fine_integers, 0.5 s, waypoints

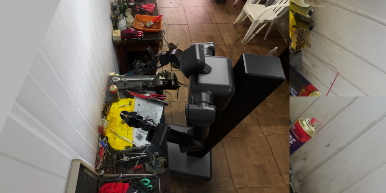R 460 -207 206, 82 51 -26, 30 -77 -56, 60. L 450 162 206, 80 -42 -42, -22 -86 45, 11. Camera 193 668 1276, 11 -53 -84, -98 -20 0
46009,-20661,20580,-20623,707,-13203,6006,45042,16189,20649,22797,450,12781,1107

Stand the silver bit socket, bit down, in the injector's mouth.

41610,-11452,23261,-17515,3427,-9647,6003,44135,13215,24296,19099,4910,10354,0
